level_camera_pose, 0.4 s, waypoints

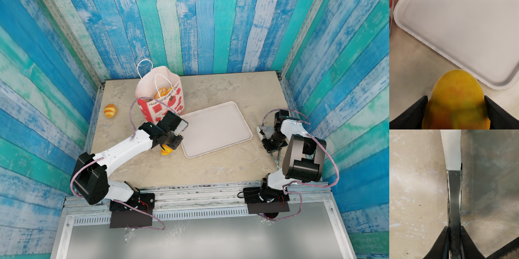R 351 950 416, -2 100 -3, 95 3 31, 9. L -108 851 438, 19 90 40, 79 11 -61, 45. Camera 980, -2 87 49, 100 2 0
R588738354498600497595503531009 L473713359519590540579511439045

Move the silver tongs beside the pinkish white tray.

R589739356499600499596501527000 L499717381519589543579512440000
